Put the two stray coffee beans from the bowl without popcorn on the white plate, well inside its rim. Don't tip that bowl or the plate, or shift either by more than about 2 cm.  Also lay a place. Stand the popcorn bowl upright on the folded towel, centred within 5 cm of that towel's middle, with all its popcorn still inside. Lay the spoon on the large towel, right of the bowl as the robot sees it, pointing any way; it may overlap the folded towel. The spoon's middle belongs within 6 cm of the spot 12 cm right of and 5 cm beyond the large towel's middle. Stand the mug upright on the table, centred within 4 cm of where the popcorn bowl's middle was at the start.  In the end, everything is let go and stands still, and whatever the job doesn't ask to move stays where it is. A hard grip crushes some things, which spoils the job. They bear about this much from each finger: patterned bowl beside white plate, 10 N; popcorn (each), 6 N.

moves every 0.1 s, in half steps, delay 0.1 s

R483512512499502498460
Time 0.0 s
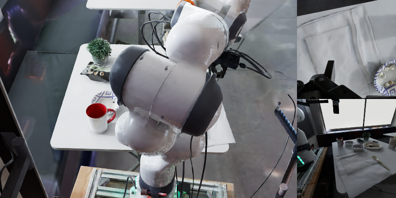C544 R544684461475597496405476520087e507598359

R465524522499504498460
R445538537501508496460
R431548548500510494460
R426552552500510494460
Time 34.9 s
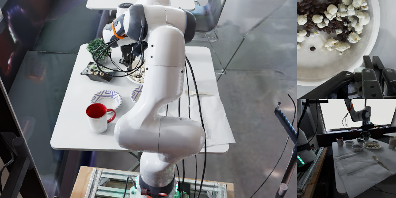C544 R479748557501600502448502415007e510624458

R540506563
R539522561
R535534556
R529538551
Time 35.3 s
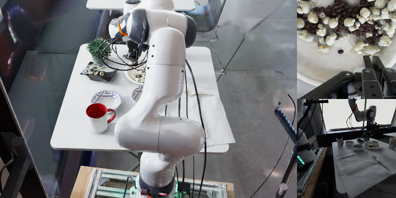C544 R487749567501600502448502415007e511630462

R519546538
R509548522
R502544512
R500536506
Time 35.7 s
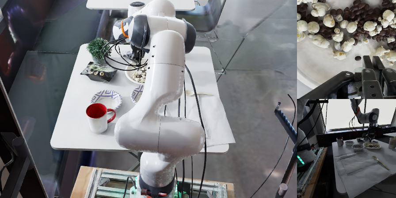C544 R490756571501600501448501415007e512638466

R500528506
R500518506
R498514507
R498514507
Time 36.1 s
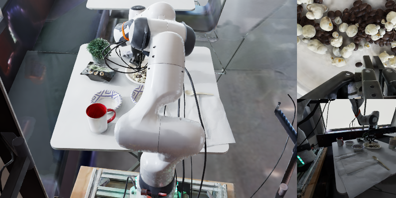C544 R490760571500600499448500415007e512641467

R498518507
R500520506
R501518508
R501512508
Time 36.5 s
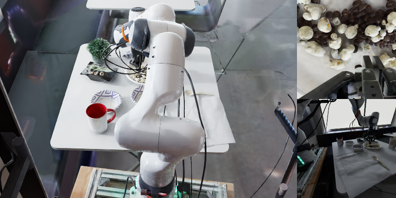C544 R490762571500600499448499415007e512642468

R499506511
R499504511
R499502511
R501502508
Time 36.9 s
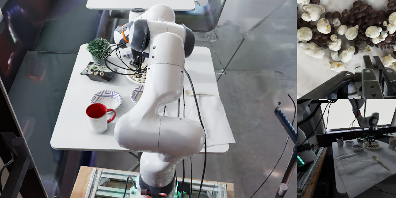C544 R490763571500600499448499415007e512643468

R500502506
R499502504
hold
hold
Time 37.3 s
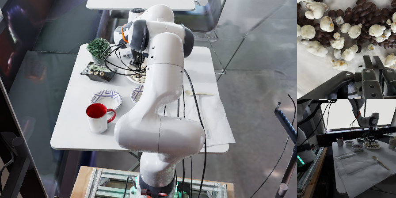C544 R490763572501600500448500414007e511643468

hold
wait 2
R499500498498500501515
R499500498498500501515
R499500498498502501515
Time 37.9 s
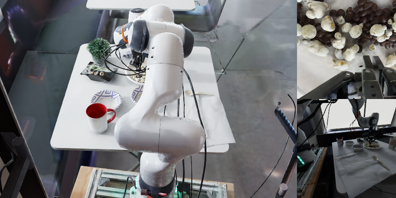C544 R490763572501600500448500414016e511643468

R499500498498502501507
hold
hold
hold
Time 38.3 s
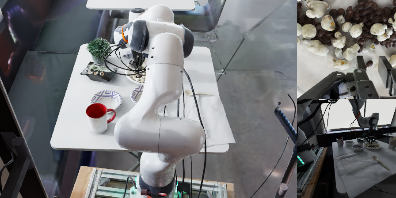C544 R490763573500600500448500415022e511644468

hold
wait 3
R503474497
R505450496
R517432488500510500500
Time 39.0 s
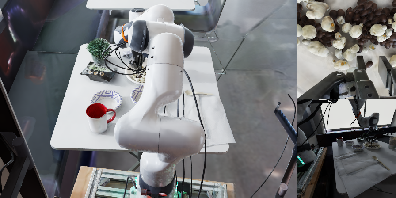C544 R490763573500600499448500415022e511643468

R529420478500518500500
R540430468500532500500
R547446457499544498500
R553466449497550499500
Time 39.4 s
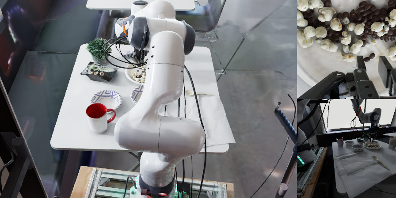C544 R493754574499600500440500420022e512639466

R553478445497554499500
R555486444500556500500
R556488446500556500500
R557488450502556499500
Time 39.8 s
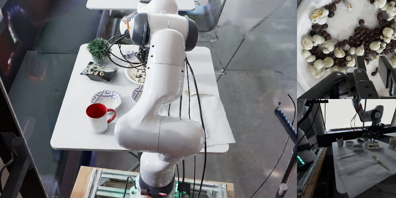C544 R500751569500600498421499439022e513633464

R555486450504556499500
R556486452504556499500
R553486451506556498500
R553488451506556500500
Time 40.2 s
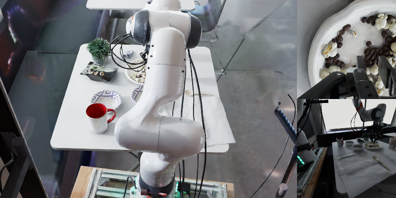C544 R509751565500600497407499463022e515629461

R553488449504556501500
R555488448504556501500
R555488450504556499500
R553488451504556499500
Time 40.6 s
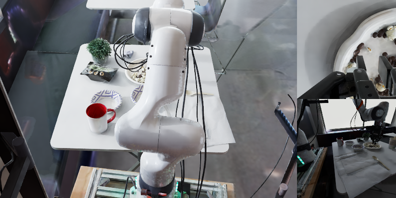C544 R518750560500600497400500494022e516625458

R551488452504556499500
R551488450506556498500
R551488450506556498500
R551488450504556499500
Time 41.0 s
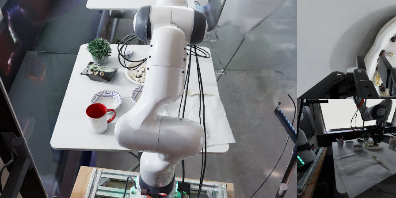C544 R526749555500600498402500522022e517622456

R549490450504556501500
R550490452504556501500
R549490450504556499500
R551490450504556499500
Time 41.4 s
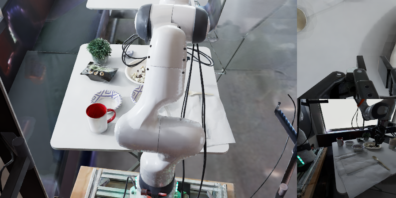C544 R535749551499600497412501548022e518620454

R549490450506556498500
R549490450506556498500
R547492451504556499500
R547492451504556499500
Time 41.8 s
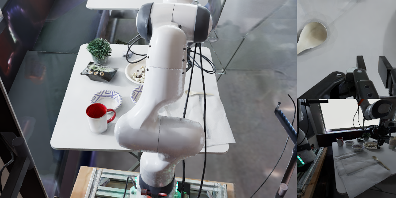C544 R542748547499600498426501567022e519618452

R548492453504556499500
R548492453504556499500
R545492452504556499500
R545492452504556499500
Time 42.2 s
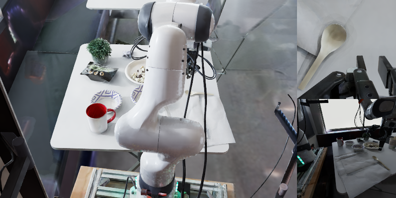C544 R551747543499600498448501585022e520616450

R545492452504556499500
R545492452503556497500
R542494455503554497500
R527494462504540499500
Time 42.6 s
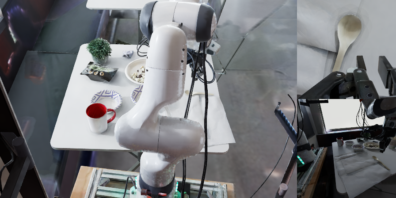C544 R560747538499600498476502597022e521615449

R520496466504534499500
R517496467504532499500
R517496467504530499500
R515496470503526497500
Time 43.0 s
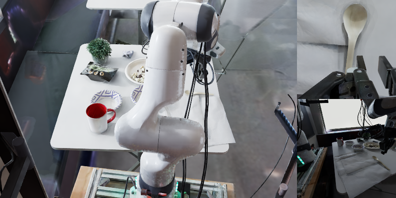C544 R564746536499600498490502600022e522614448

R508496472503520497500
R505496475504518499500
R505498475504518499500
R508498472504520499500
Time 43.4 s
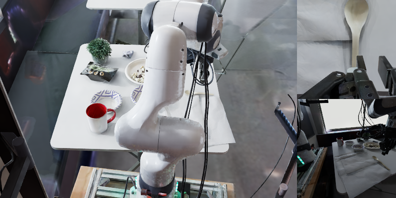C544 R567746534499600498500502600022e522614448

R510498472504518499500
R505498475504514499500
R499498477504510499500
R494498481502506499500
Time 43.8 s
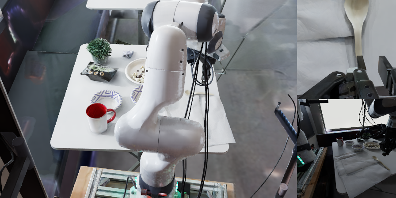C544 R569746533499600499507502600022e522614447

R492498482
R492498482
R494498481
R494498483
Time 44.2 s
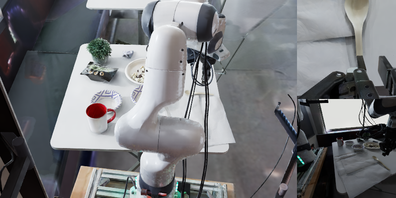C544 R569746533499600499508501600022e522614447

R496498487
R495498491
R497500497
hold
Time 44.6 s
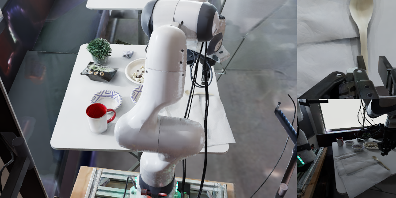C544 R568745531499600500509501600022e522612446

hold
R503502503
R505502503
R505502503
R505502503
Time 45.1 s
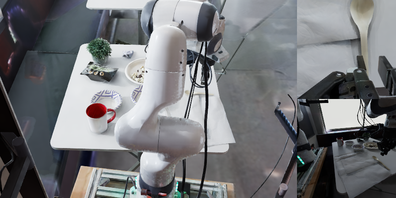C544 R567745531499600500509500600022e522612445

R505502503
R503502503
R503502503
R499522503500496500500
R495542504500490500500
R492562502500488500500
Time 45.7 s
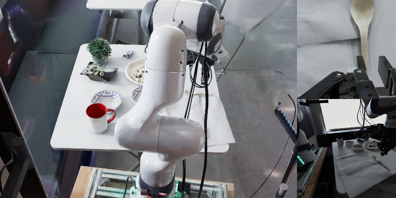C544 R567746531499600500508500600022e522613446

R492570501500486500500
R496568499500486500500
R497552499500488500500
R500542500501490502500
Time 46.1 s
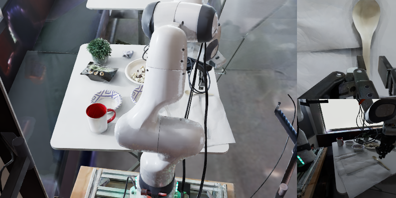C544 R566756531501600499503501600022e522616449

R501532502503494501500
R501528504
R501526504
R501522502
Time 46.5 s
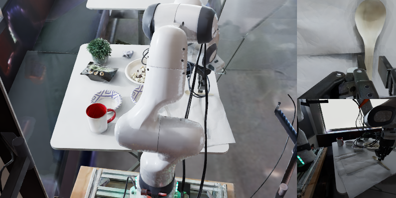C544 R566759531501600499502501600022e523618451

R501522502
R501524502
R501524504
R501520504
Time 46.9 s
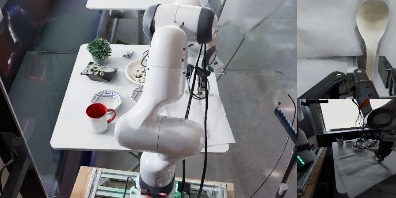C544 R566762530502600499502501600022e523619452

R501514504
R500510506
R500508506
R500508506
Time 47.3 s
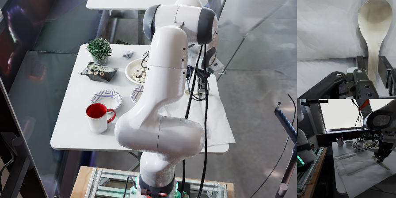C544 R566763530502600499502501600022e523620453

R500508506
R502506506
R502504506
R501504504
